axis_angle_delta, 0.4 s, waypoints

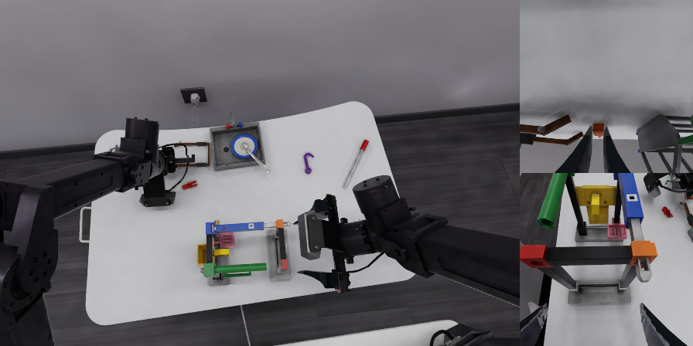R 228 -100 97, 7 76 -64, 100 -8 1, 88. L 493 178 16, 49 -3 -87, 8 100 1, 9. Camera 135 -7 743, 37 -5 -93, -13 -99 0

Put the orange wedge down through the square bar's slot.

right position: -2.2 -2.7 1.5; rotation: -0.56 0.73 0.41 0.6; gripper: 8.8
left position: 0.1 -0.1 2.8; rotation: -0.74 -0.63 0.25 0.6; gripper: 0.0
